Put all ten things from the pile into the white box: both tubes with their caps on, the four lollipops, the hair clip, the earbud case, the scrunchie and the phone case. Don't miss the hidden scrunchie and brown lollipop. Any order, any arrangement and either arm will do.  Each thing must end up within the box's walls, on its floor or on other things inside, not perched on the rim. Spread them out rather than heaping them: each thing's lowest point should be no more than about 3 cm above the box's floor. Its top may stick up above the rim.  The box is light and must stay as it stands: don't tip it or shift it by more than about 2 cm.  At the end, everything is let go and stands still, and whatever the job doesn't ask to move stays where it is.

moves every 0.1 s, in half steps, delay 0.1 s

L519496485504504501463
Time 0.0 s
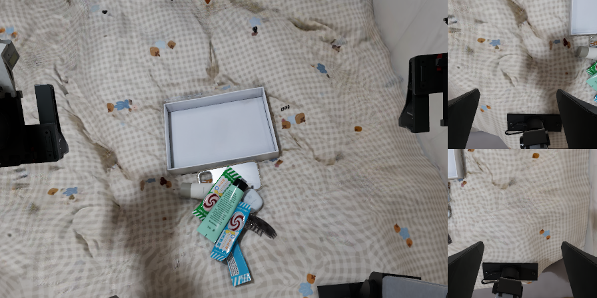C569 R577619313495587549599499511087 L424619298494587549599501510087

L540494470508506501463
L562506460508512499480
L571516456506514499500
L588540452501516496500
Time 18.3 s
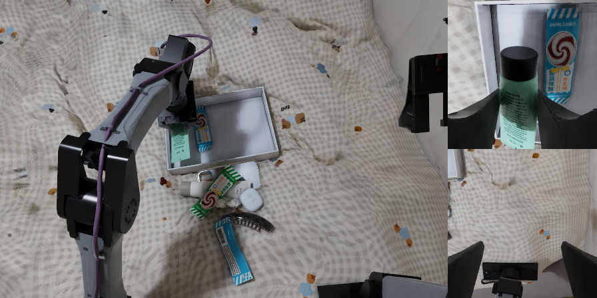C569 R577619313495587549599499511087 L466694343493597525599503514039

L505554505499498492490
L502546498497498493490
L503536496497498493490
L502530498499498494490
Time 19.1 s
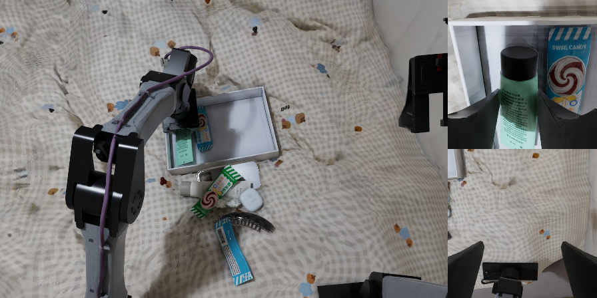C569 R577619313495587549599499511087 L467704344495597525599502515039

L504520499
L504520499
L504520499
L504520499
L504520499
L504520499
L504514499499498496515
L504508499499498496515
L508458512507498495513
L514412527514500492500
L519374520516510491500
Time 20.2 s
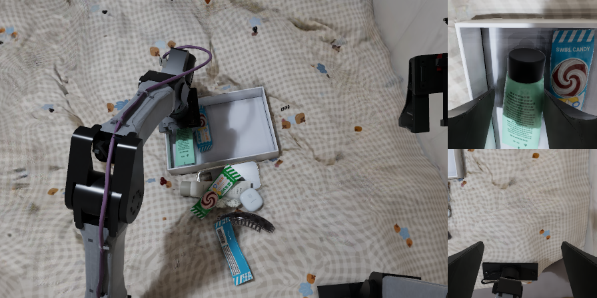C569 R577619313495587549599499511087 L466704344494597525599503515053

L524340523520518489500
L540326495524538488500
L555328467524554488500
L577360422522568490500
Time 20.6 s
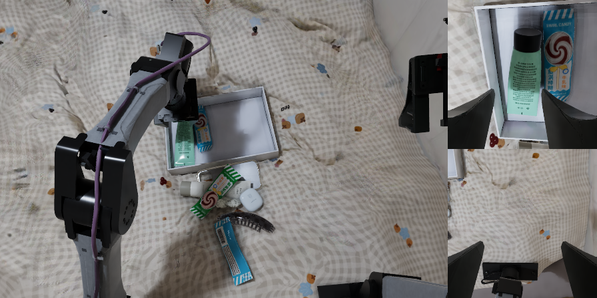C569 R577619313495587549599499511087 L467687343497596528600501507053

L590400392518574491500
L596442379516576493500
L597462377514574492500
L590474382514568492500
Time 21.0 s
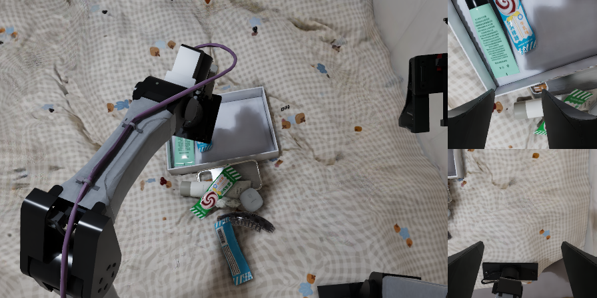C569 R577619313495587549599499511087 L480674326510593535596500472053

L586480391514564490500
L570494415512554490500
L555510432510546492500
L532524459505530495500
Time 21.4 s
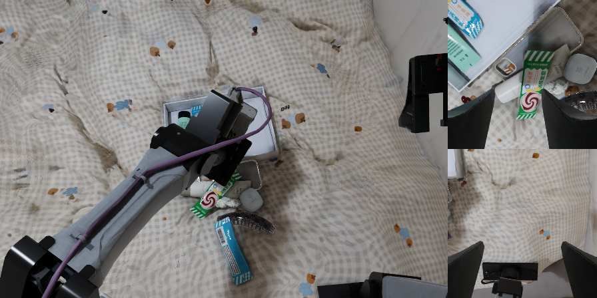C569 R577619313495587549599499511087 L492675309523591535583501444053

L519530475501518496500
L508524491498508498500
L501522496494502499500
L503516496494502499500
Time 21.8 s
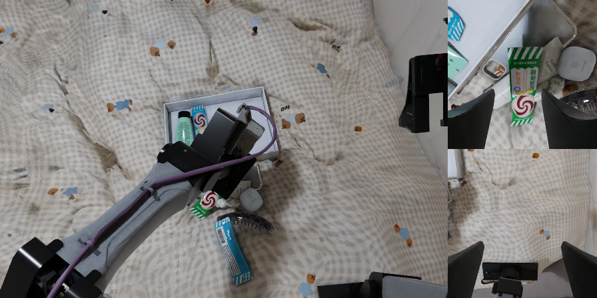C569 R577619313495587549599499511087 L494680306525591534579502438053

L505510497
L507502495
L507500497
L507500497
